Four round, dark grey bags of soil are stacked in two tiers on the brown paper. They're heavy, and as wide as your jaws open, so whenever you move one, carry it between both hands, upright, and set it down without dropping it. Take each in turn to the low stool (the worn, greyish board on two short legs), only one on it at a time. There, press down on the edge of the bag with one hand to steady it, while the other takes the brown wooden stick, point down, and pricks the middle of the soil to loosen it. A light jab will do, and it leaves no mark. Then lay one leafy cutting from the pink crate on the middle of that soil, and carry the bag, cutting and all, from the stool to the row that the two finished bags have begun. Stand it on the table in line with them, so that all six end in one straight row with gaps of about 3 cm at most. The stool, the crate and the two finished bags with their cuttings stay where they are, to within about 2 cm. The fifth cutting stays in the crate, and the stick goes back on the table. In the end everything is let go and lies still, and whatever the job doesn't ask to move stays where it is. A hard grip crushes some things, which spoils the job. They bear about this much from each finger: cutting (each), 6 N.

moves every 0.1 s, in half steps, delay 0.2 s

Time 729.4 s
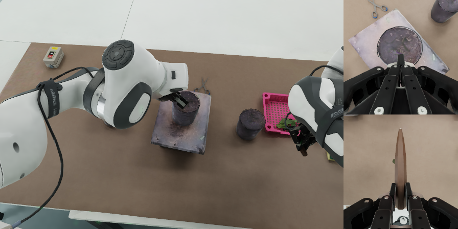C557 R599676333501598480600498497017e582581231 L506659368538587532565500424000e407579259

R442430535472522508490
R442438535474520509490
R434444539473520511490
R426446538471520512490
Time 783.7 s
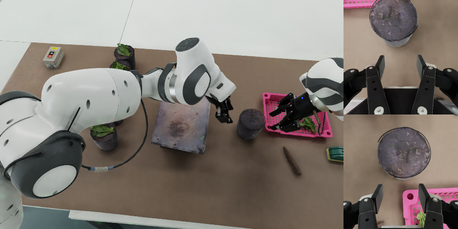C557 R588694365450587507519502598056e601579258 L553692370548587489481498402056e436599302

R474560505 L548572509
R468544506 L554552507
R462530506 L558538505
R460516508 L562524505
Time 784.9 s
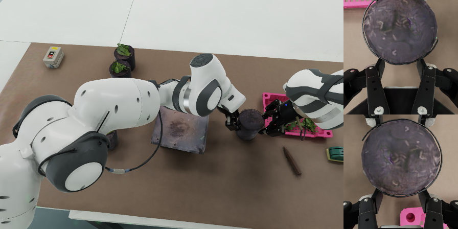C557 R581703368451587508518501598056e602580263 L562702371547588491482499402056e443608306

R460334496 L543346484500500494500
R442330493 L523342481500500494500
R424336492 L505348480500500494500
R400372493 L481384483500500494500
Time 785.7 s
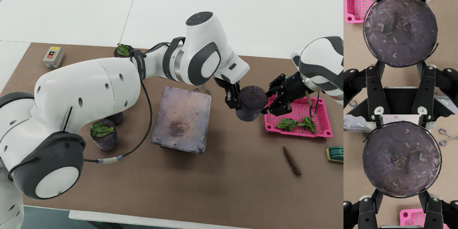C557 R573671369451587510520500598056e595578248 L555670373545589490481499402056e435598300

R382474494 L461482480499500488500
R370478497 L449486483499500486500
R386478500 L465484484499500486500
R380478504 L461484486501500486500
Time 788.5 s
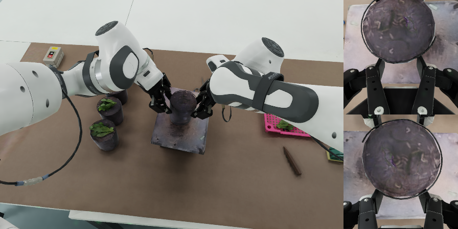C557 R517679371451587508519502598056e593581264 L498678374546589491482500402056e410581282

R521502487 L490504499498500492500
R527502485 L488502501498500492500
R527498485 L490500499499500490500
R525496487 L494498498499500490500
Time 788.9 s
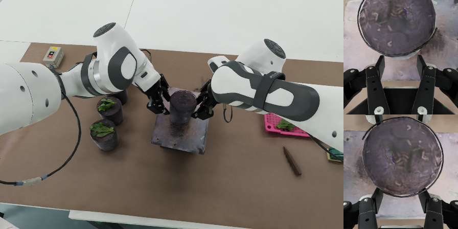C557 R518679371450586507519503598056e593581264 L496680375545589491481500402056e410581282

R521496489 L498496496499500490500
R517496489 L502494494498500492500
R517496489 L504494492498500492500
R515496491 L504494492498500492500
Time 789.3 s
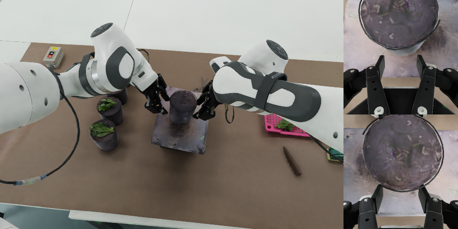C557 R519680370450586508519502598056e593581262 L494680375546588491481500402056e410581282

R510498493 L504494492498500492500
R502498494 L502494494498500492500
L500496494
R496502502 L500496494
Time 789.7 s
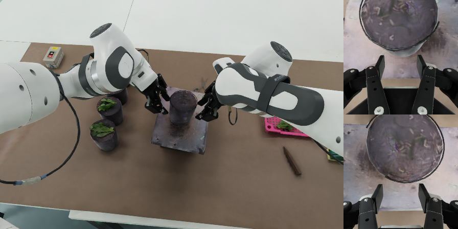C557 R521679369451587509519501598056e592580260 L495680375548587491481500402056e410581282

R496502506 L500498494
R498502506 L502498496
R498502506
R496502504
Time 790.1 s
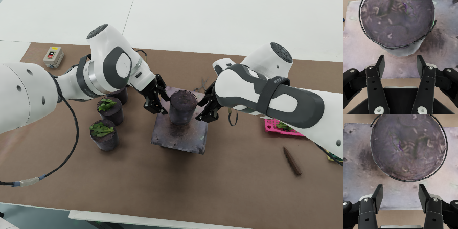C557 R521679368451587509519500598056e592580259 L495679374549586490481500402056e409581282

R496502504
R496502504
R496502504
R504480502 L494482504
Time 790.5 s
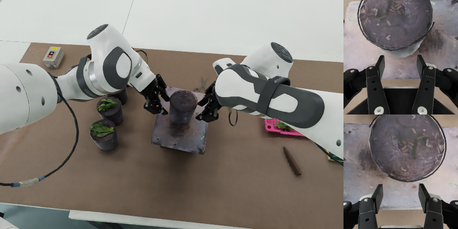C557 R521679369451587510519500598056e592580258 L495679374549586490481500402056e409581281

R510458501 L488462503
R541438486498506498500 L484440505
R568424468498514496500 L480424507500496502500
R589444449496520492500 L483430509500490502500
R596472435497526488500 L487442509500482504500
R596502423497530486500 L492456508500476506500
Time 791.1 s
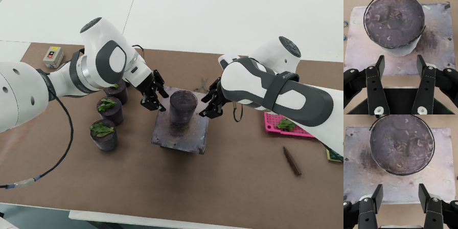C557 R526673369451586511522501597056e592579254 L493672374551585490482500402056e407580278

R572510436497526488500 L492474508500482508500
R573512438495526488500 L494482506500476508500
R579510444495530488500 L498486504501472510500
R589512445495532490500 L500486502501464510500
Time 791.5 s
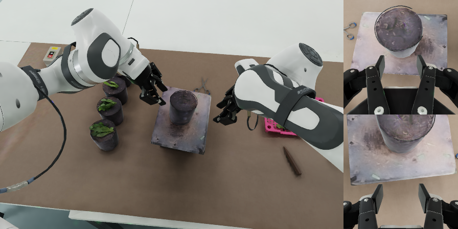C557 R538674361457589514533501594056e588579240 L493664374553584494491499400056e405579274

R570504456498526492500 L498490502503472510500
R575500454498526492500 L496488500505472510500
R579496452497530490500 L496486502505468510500
R589498449497532490500 L498484502506462508500
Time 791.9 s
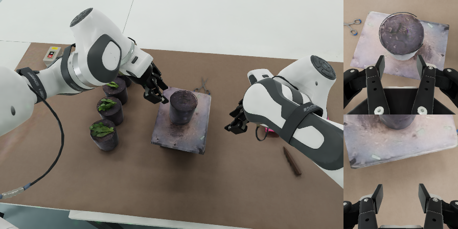C557 R547677356462591516543501590056e586579233 L494661374553585499504497400056e404579271

R572494458496526492500 L498488502506472508500
R577492454497526490500 L500492500506470508460
R583492452495528490500 L502496500506468508460
R595492447493530490500 L506498498506462508460
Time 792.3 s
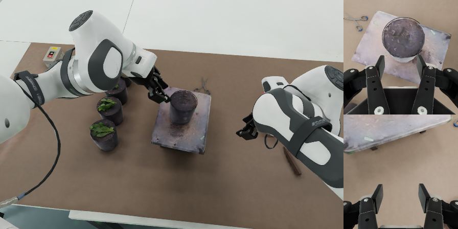C557 R557679351468593520554501584056e584581225 L495659373552585507518497402055e403578267

R577490454493524490500 L504500498506472508462
R581490452493524490500 L504502498506470508476
R583492452493526488500 L504502498506468508487
R595494447491530487500 L508502498506464508500
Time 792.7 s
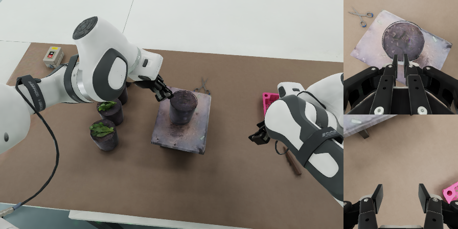C557 R569680347473594521564501577056e581583219 L498658371550586514533496406000e403578264

R577492454493524490500 L506502500506472506500
R579490452493524490500 L506502500506470506500
R583490450493526490500 L504502502506468506500
R593492447491530489500 L506500502508464506500
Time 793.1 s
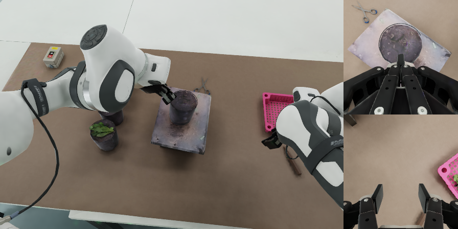C557 R578681343478595521572501570056e579585215 L500659370547586520545496411000e403578262

R575492454492524492500 L504498502508472506500
R575502454492526492500 L502498504508478506500
R577512454490528491500 L500496506508480504500
R583522452489532489500 L500496508508480504500
